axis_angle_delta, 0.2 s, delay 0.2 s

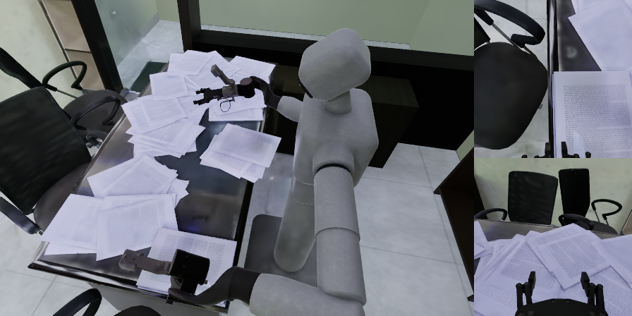R 559 -429 166, 96 11 -25, 12 -99 4, 71. L 387 437 125, 34 -7 -94, 0 -100 8, 17. Camera 157 676 1005, 12 -66 -74, -98 -19 1

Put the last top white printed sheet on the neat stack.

done
